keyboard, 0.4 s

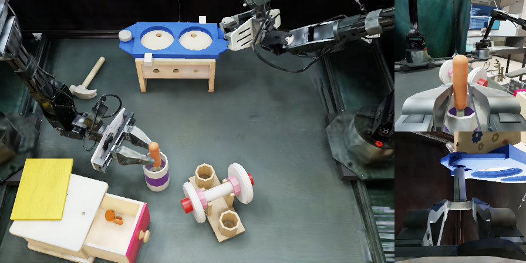R 91 658 765, -57 35 74, -80 -1 -61, 31. L -83 734 420, 93 -1 -37, -37 0 -93, 20. Camera 857, 2 84 55, 100 -2 0

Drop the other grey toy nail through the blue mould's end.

R> d1 f7 x14 L> x15
